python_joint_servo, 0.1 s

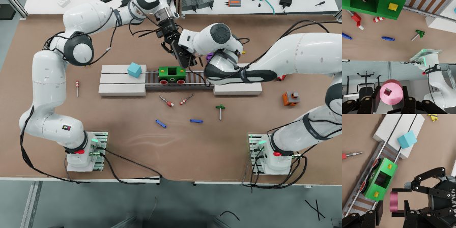R joints 31 -4 22 -130 -16 156 -53, 384 -20 323, 40 32 -86, 76 41 51, 38. L joints -11 49 -35 -67 -31 85 -58, 402 -7 302, -77 -41 -49, 39 -91 14, 38. Camera -248 14 1157, 36 2 -93, 1 -100 -2
right.servo_j([0.544, -0.067, 0.390, -2.270, -0.278, 2.729, -0.931])
right.gripper.move(0.038)
left.servo_j([-0.196, 0.856, -0.618, -1.174, -0.536, 1.487, -1.006])
left.gripper.move(0.038)

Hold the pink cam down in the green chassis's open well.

right.servo_j([0.542, -0.070, 0.391, -2.272, -0.279, 2.729, -0.927])
left.servo_j([-0.195, 0.852, -0.617, -1.184, -0.535, 1.490, -1.004])
left.gripper.move(0.000)
